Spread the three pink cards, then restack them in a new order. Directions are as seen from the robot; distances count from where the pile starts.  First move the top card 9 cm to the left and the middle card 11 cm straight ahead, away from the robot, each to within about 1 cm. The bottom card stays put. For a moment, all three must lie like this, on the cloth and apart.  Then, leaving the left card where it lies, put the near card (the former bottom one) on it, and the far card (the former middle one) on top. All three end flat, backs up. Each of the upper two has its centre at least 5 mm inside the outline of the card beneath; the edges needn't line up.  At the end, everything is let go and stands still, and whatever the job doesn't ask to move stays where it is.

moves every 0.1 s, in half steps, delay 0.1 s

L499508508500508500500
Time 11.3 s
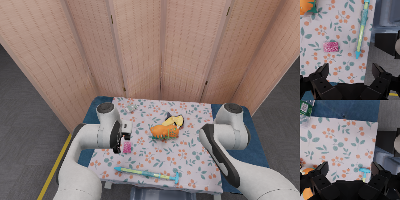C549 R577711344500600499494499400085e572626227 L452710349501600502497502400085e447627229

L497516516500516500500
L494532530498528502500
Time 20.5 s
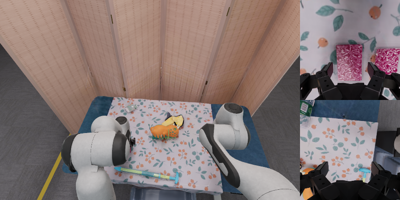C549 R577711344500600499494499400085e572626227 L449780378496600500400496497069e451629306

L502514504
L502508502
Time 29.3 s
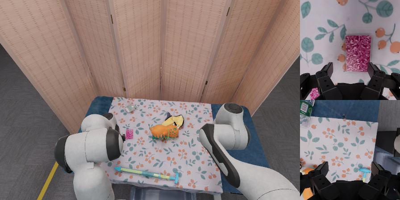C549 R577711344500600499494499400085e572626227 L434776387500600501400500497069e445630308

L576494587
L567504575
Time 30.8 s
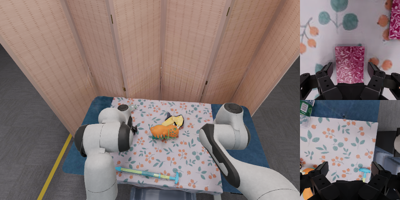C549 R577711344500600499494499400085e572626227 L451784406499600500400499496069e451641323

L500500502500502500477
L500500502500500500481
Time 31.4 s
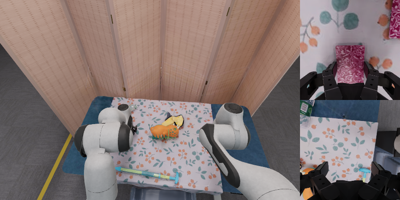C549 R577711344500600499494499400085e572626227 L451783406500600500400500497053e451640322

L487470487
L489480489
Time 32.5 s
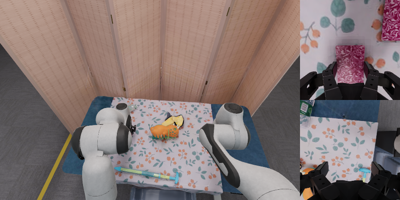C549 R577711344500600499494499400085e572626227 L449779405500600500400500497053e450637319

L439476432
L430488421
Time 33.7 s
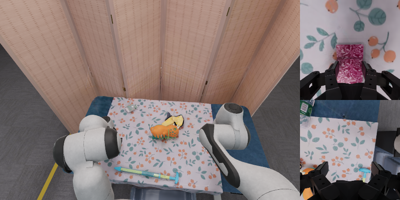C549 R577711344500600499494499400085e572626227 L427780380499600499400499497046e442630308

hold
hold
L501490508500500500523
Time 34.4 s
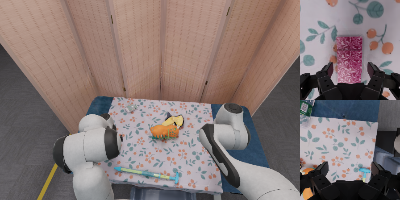C549 R577711344500600499494499400085e572626227 L427777386500600500400500498069e443630309

L502502554498502500500
L500504530
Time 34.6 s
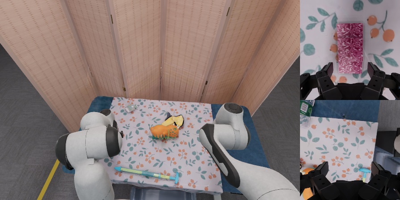C549 R577711344500600499494499400085e572626227 L427776393500600500400500499069e443633312

L501502516
L502500504
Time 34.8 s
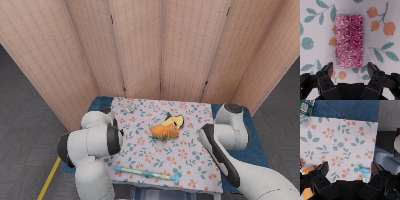C549 R577711344500600499494499400085e572626227 L427777395500600500400500499069e443633313

hold
hold
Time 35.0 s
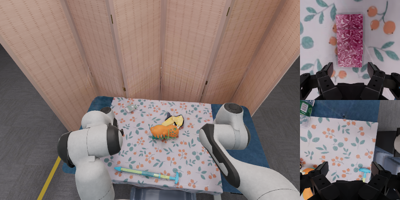C549 R577711344500600499494499400085e572626227 L427776395500600500400500499069e443633313

hold
L502516500
L502530500
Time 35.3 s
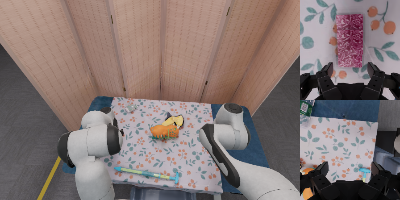C549 R577711344500600499494499400085e572626227 L427777395500600500400500499069e443634314

L500534502
L500526504
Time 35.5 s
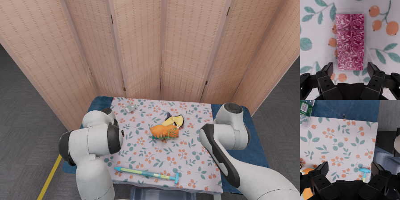C549 R577711344500600499494499400085e572626227 L427781395499600499400499499069e442635316

L500512504
L500508502
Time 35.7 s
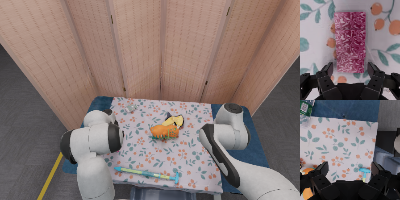C549 R577711344500600499494499400085e572626227 L427782395499600499400499499069e442636317

L500506502502502498477
L500502502502502498477e486502499
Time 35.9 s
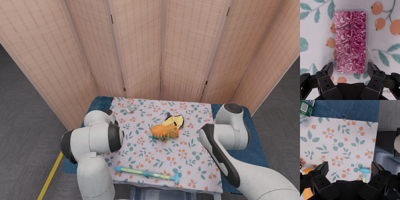C549 R577711344500600499494499400085e572626227 L427783395500600499400500500065e442637318

L500500500500500500482
L498500500500498500491
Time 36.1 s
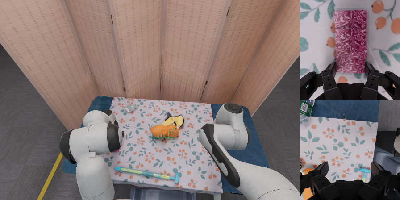C549 R577711344500600499494499400085e572626227 L427783395500600500400500500054e441637318

L502494500500500500494
L500488500500500500494
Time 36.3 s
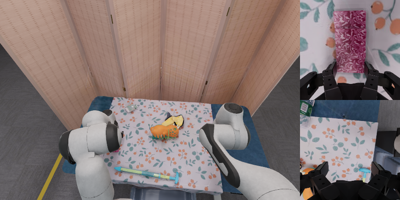C549 R577711344500600499494499400085e572626227 L427783395500600500400500500052e441637317

L499482492500500500494
L499482482
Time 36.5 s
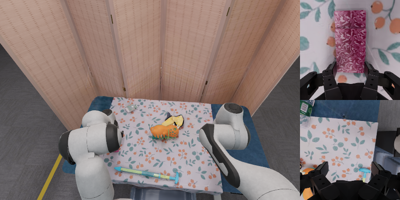C549 R577711344500600499494499400085e572626227 L427782396500600500400500500052e441636317

L499490484
L499498492
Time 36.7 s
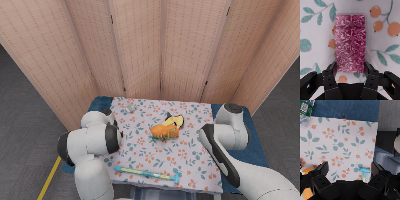C549 R577711344500600499494499400085e572626227 L427780394500600500400500499052e441635315

hold
hold
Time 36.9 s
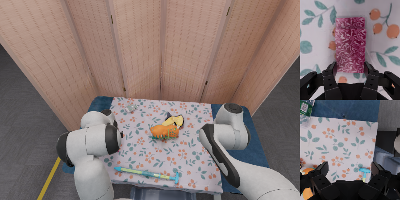C549 R577711344500600499494499400085e572626227 L427780393500600500400500499052e441634314

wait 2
L497502488500498500490
L496502474500496500490
L496504470500494500490
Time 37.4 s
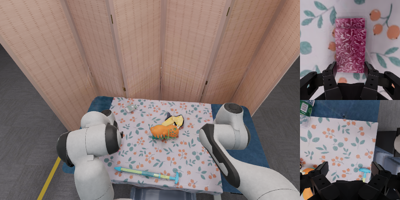C549 R577711344500600499494499400085e572626227 L427781391500600499400500498052e441634314

L498504476
L499508490
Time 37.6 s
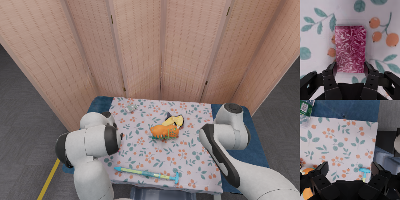C549 R577711344500600499494499400085e572626227 L427781389500600499400500497052e441633313

L500510498
L498508502500498500517
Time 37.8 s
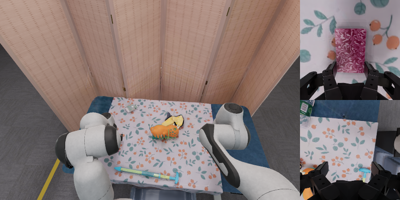C549 R577711344500600499494499400085e572626227 L427782388500600499400500497052e441633313

L498504502500498500517
L500502500500498500516
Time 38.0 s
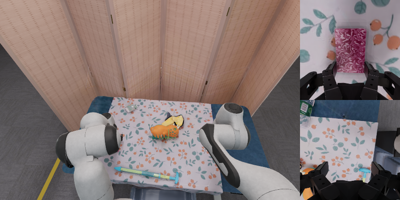C549 R577711344500600499494499400085e572626227 L427782388500600499400500496058e441634314

L500500500500500500507
hold
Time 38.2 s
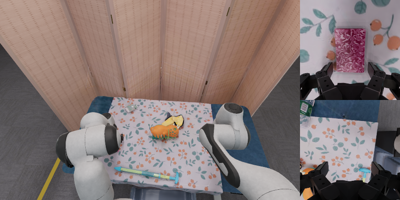C549 R577711344500600499494499400085e572626227 L426783388500600499400500496069e441634314

hold
L500486500
L500474500
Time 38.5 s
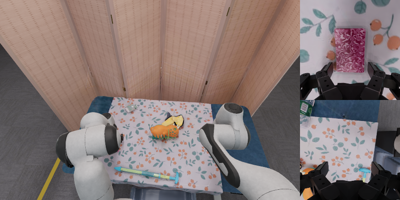C549 R577711344500600499494499400085e572626227 L426782388500600500400500496069e441634313

L500444498500500500516
L500426496500500500516
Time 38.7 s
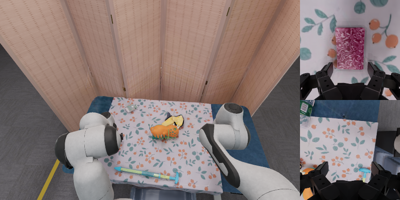C549 R577711344500600499494499400085e572626227 L426778389500600500400500496073e441631310

L500422496500500500512
L502432494
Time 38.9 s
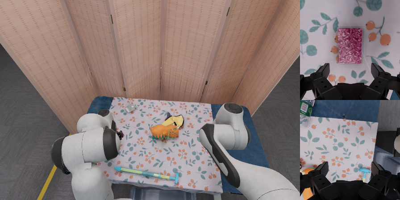C549 R577711344500600499494499400085e572626227 L426768389500600501400500496085e442628304

L502460496
L500476496
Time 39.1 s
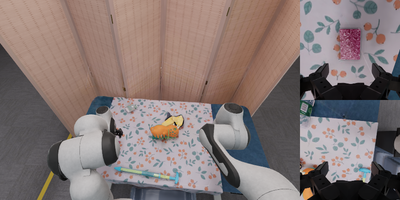C549 R577711344500600499494499400085e572626227 L427763389500600500400500496085e443626301

L498492498
hold
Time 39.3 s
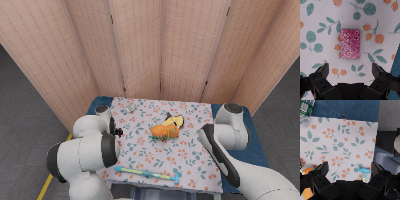C549 R577711344500600499494499400085e572626227 L427763389500600500400500496085e443626300

hold
hold
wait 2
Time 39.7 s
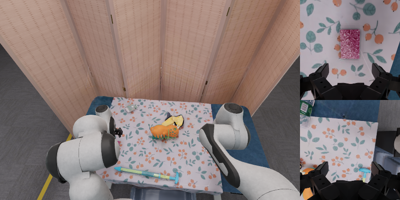C549 R577711344500600499494499400085e572626227 L426763388500600500400500496085e443626300

hold
hold
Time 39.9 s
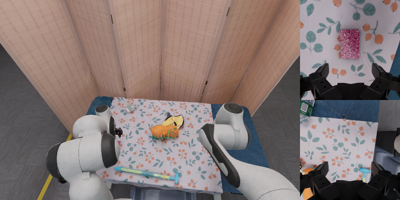C549 R577711344500600499494499400085e572626227 L426762388500600500400500496085e443625300

hold
hold
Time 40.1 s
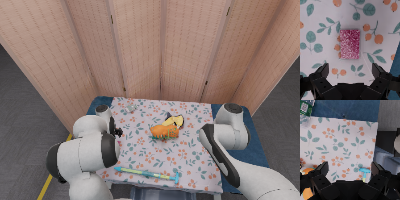C549 R577711344500600499494499400085e572626227 L426762388500600500400500496085e443625300

hold
hold
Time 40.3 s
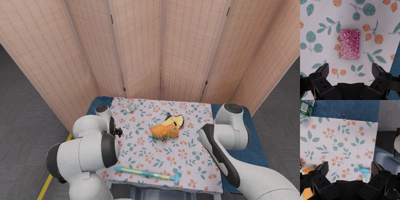C549 R577711344500600499494499400085e572626227 L426762388500600500400500496085e443625300

hold
hold
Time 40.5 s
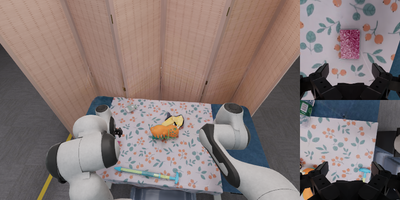C549 R577711344500600499494499400085e572626227 L426762388500600500400500496085e443625300

done
